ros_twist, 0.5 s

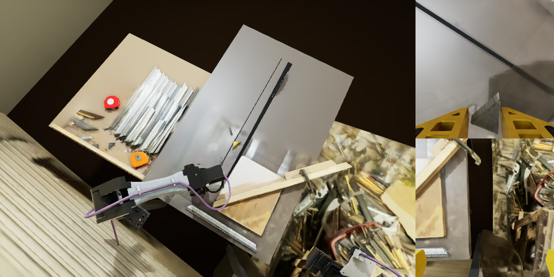R 273 -350 301, 44 0 -90, 3 -100 1, 93. L 258 100 42, 5 -5 -100, -80 -60 -1, 21. Camera 225 40 1017, 21 14 -97, 55 -83 0

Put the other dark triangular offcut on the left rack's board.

right_twist: {linear: {x: 0.000, y: 0.000, z: 0.000}, angular: {x: 0.00, y: 0.00, z: 0.00}}
right_gripper: {position: 0.093}
left_twist: {linear: {x: -0.027, y: 0.119, z: 0.031}, angular: {x: -0.05, y: -0.09, z: 0.17}}
left_gripper: {position: 0.019}
